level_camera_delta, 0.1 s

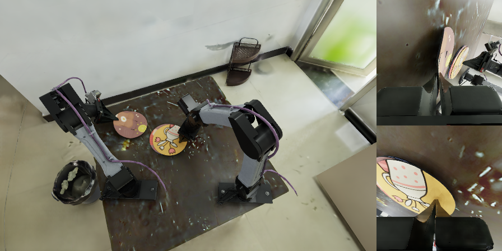R -28 816 415, -30 95 14, 83 33 -46, 0. L -339 792 514, 74 60 31, 56 -80 21, 3. Camera 838, 0 86 52, 100 0 0

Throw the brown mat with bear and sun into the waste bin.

R504502501501500497500 L478467494499475489497
